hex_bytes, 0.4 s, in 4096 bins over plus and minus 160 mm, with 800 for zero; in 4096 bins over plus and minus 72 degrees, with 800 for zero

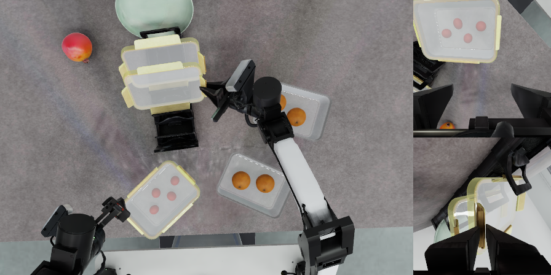R -5 759 100, -86 36 36, -50 -49 -71, 8. L -235 682 -210, 5 97 22, -71 19 -68, 92. Camera 856, 0 100 -4, 100 0 0

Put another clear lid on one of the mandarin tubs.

6AA8D172B802803803FFF8007FF7FF80080080000A
